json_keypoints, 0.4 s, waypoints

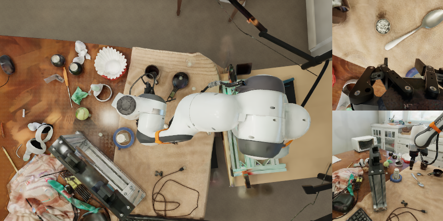R 530 -108 97, -1 0 -100, -15 99 0, 67. Camera 401 -13 1252, 0 -8 -100, -100 9 -1
{"arm": {"points": [531.3, -108.1, 217.4, 537.0, -150.7, 97.2, 523.6, -64.9, 97.6]}}

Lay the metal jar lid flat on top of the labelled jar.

{"arm": {"points": [462.4, -165.0, 168.5, 469.2, -207.8, 48.5, 455.2, -122.0, 48.6]}}
